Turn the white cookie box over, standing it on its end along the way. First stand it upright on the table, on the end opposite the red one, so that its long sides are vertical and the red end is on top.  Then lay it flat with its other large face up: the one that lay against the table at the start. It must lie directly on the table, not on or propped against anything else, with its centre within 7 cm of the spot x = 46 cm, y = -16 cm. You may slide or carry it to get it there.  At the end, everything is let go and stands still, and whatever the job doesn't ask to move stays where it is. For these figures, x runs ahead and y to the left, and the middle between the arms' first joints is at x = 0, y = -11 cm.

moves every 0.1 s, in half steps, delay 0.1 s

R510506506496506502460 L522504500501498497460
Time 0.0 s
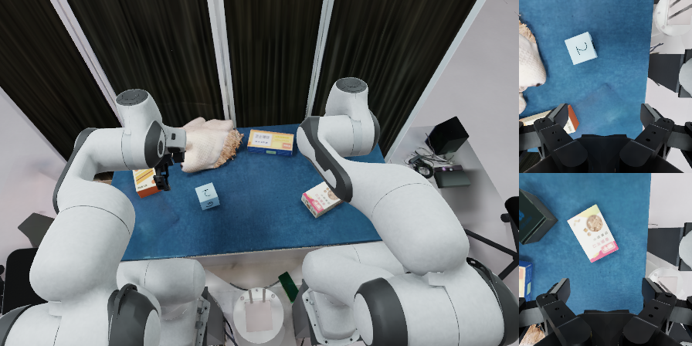C557 R551704384500600500506500400085e560621266 L427704376499600501507501400085e435620257

R520512513495512503460 L546510502501496497460
R530522521491518504460 L575516503502492495460
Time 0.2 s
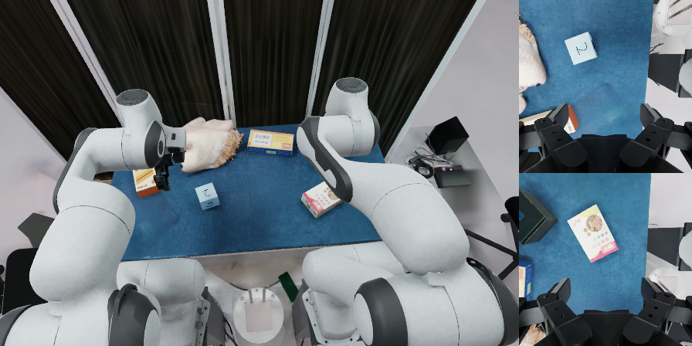C557 R552704384500600500506500400069e560620266 L428704376499600501507501400069e435620257

R538530528487524506460 L600522504503488492460
R542534535486526507460 L609530504502488490460
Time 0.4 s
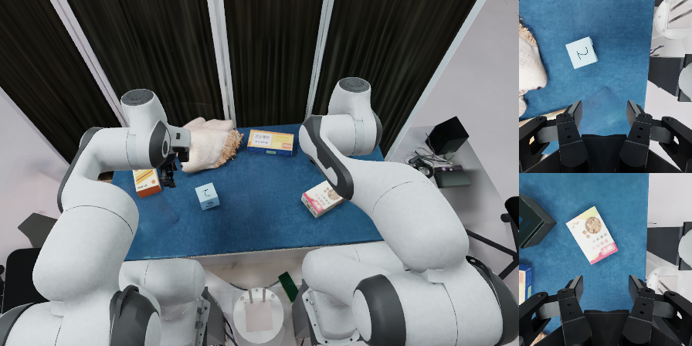C557 R554705385499600498501498400042e559619268 L434704377500600501509501400044e435621257

R529530532487522506460 L583528501502490490460
R528530533487522506471 L580530501502490490466
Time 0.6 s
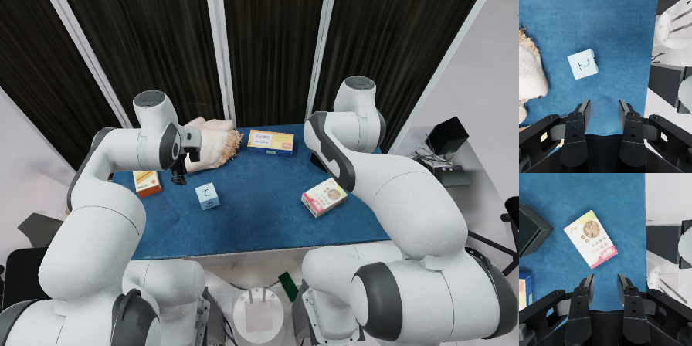C557 R558707387498600495496495400014e559618272 L441705377501600502511502401019e434621257

R525532532488524508485 L584532503501488488481
R529534532488526508500 L597536503501486488500
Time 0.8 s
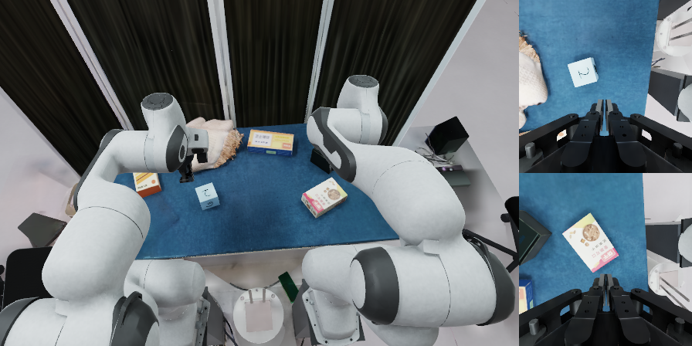C557 R559709388497600493493493400002e559616275 L444706377502600503512503401003e434621257

R524528526490522507500 L580532503500490491500
R525530528490524507500 L581536502498490492500
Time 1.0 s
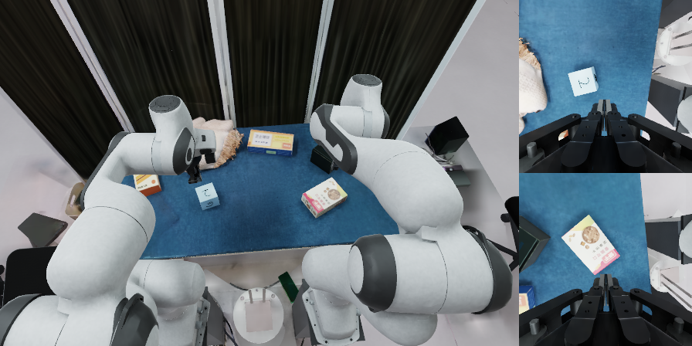C557 R562711390495599491487490401001e559615280 L452708377504600504515503401001e434620258

R526534530488524508500 L586538502499488489500
R528538531488528508499 L597540503499488489499
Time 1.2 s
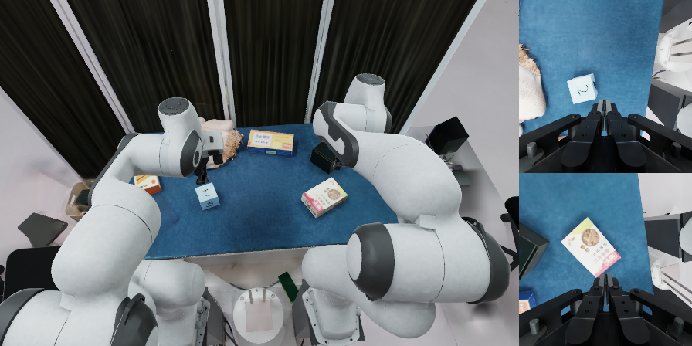C557 R563713391493599489483488402001e559614284 L457709377506600505517504402001e434620259

R524532526490522507499 L579536501498490492499
R525534528489522505499 L580538501498490492499
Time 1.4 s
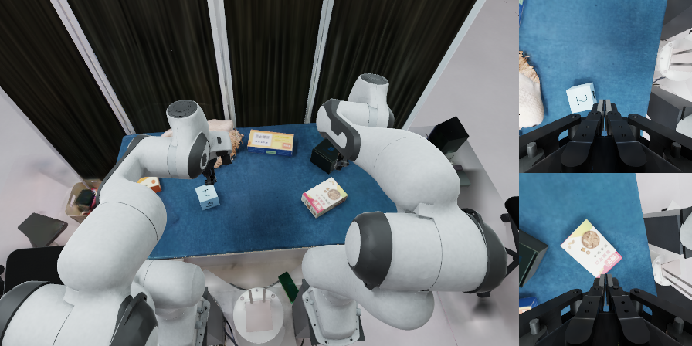C557 R566715392491599487478485404001e559613288 L463711378507600505519504402001e434619260

R523536529487524506499 L584540503499488489499
R526540530488528508499 L596542504498486487499
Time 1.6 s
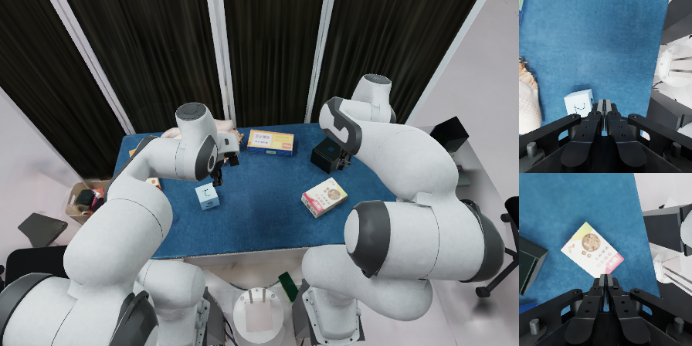C557 R567717394490598485474483405001e559613292 L468713378508599506521504402001e434618262

R522534527490522507499 L577538502497490490499
R524538526490522507499 L580540501497490490499
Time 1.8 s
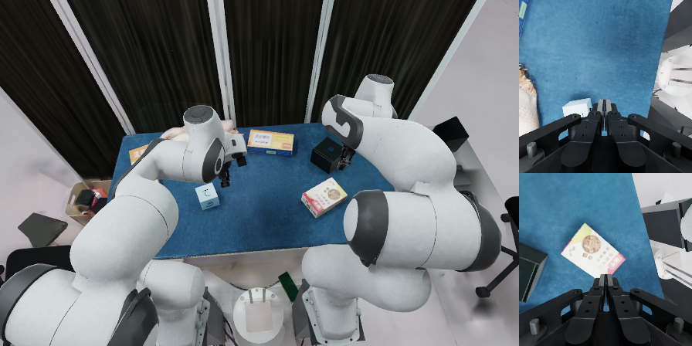C557 R568719395488598484470480407001e559612295 L473714378510599507523504403001e435618264

R524542526487524506499 L586542502499488489499
R525546528487528506499 L597544503499486489499
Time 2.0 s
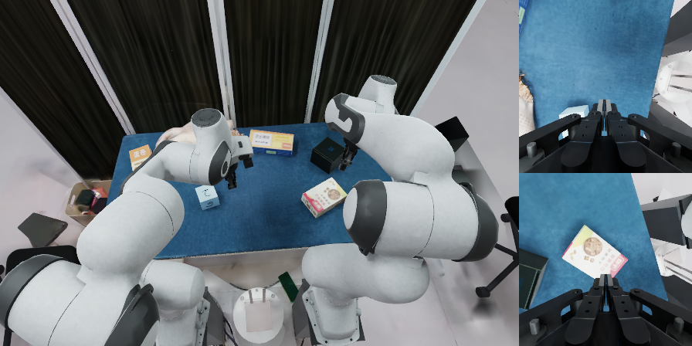C557 R570722396485597481465477409001e560612300 L479717379512599508525504403001e435616267

R521538525489522505499 L579538501498490492499
R521540525489522505499 L580540501497490490499
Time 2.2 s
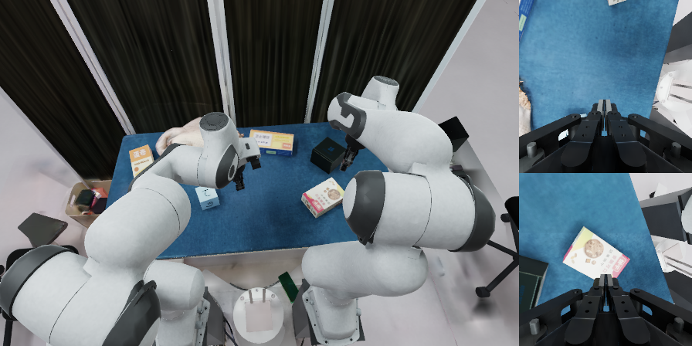C557 R572725397483596480461474412001e560612304 L485720378513599509528505404001e436616269

R521542525489524505499 L584542503496488488499
R524546526487528506499 L597546506498488487499
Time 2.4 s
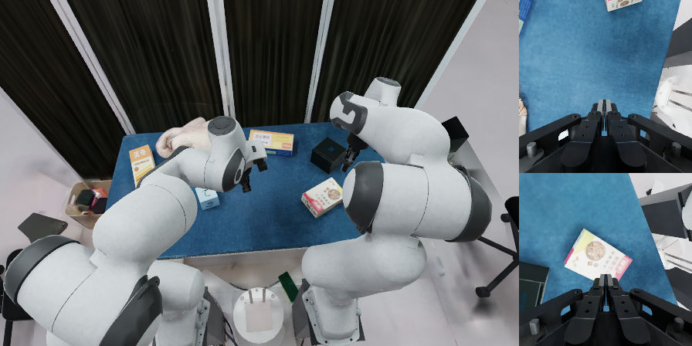C557 R573727399481596478457472414001e561612308 L489722379514599510530505405001e437615272

R520538522491522504499 L580538503497490490499
R522542523489522505499 L584542503496490491499
